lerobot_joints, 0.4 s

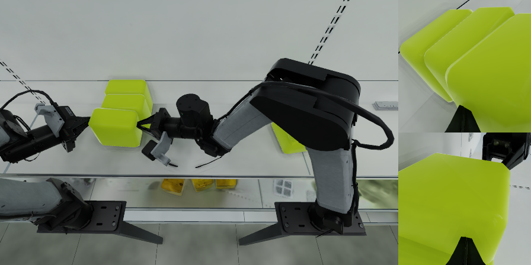R joints 58 122 53 57 -20 -100, 233 172 97, 20 96 -19, -7 21 98, 0. L joints 43 73 24 -25 71 92, 243 318 109, 71 -63 -32, -71 -64 -30, 0. Camera -83 -3 565, 53 1 -85, 1 -100 -1
{"right_j1.pos": 58.0, "right_j2.pos": 121.9, "right_j3.pos": 53.3, "right_j4.pos": 57.1, "right_j5.pos": -20.1, "right_j6.pos": -100.3, "right_grip.pos": 0, "left_j1.pos": 42.9, "left_j2.pos": 73.5, "left_j3.pos": 24.0, "left_j4.pos": -25.0, "left_j5.pos": 70.7, "left_j6.pos": 92.4, "left_grip.pos": 0}

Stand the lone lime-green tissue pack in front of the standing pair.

{"right_j1.pos": 53.9, "right_j2.pos": 117.9, "right_j3.pos": 48.8, "right_j4.pos": 56.3, "right_j5.pos": -22.4, "right_j6.pos": -100.7, "right_grip.pos": 0, "left_j1.pos": 46.9, "left_j2.pos": 83.5, "left_j3.pos": 31.9, "left_j4.pos": -42.0, "left_j5.pos": 70.4, "left_j6.pos": 107.8, "left_grip.pos": 0}
